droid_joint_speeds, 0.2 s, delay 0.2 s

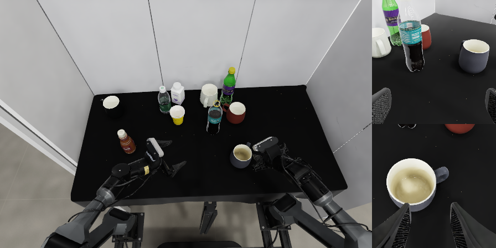R joints 27 39 -35 -12 52 5, 190 -246 164, 62 16 -77, 40 -91 13, 39. L joints -25 55 -26 88 -33 -72, 211 85 188, 47 -81 -35, -86 -50 0, 99. Camera -145 48 965, 53 -1 -85, -7 -100 -3

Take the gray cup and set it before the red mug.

[-0.01, 0.01, -0.01, 0.00, 0.00, -0.01, 0.60, 0.00, 0.00, 0.00, 0.00, 0.00, 0.00, 0.00]
